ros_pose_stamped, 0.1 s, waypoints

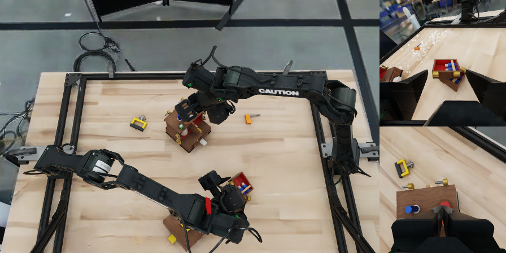R 176 15 149, 27 43 -86, 64 -75 -17, 0. L -90 -110 75, 58 -59 -57, -80 -54 -26, 78. Camera -309 19 1022, 42 1 -91, -1 -100 -1
right_pose: {position: {x: 0.1764, y: 0.0152, z: 0.1485}, orientation: {x: -0.911, y: -0.317, z: -0.205, w: 0.164}}
right_gripper: {position: 0.0000}
left_pose: {position: {x: -0.0898, y: -0.1099, z: 0.0747}, orientation: {x: 0.751, y: -0.469, z: 0.453, w: 0.107}}
left_gripper: {position: 0.0782}

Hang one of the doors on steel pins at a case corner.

right_pose: {position: {x: 0.1768, y: 0.0148, z: 0.1476}, orientation: {x: -0.912, y: -0.317, z: -0.204, w: 0.162}}
left_pose: {position: {x: -0.0848, y: -0.1152, z: 0.0684}, orientation: {x: 0.749, y: -0.472, z: 0.451, w: 0.111}}
left_gripper: {position: 0.0794}
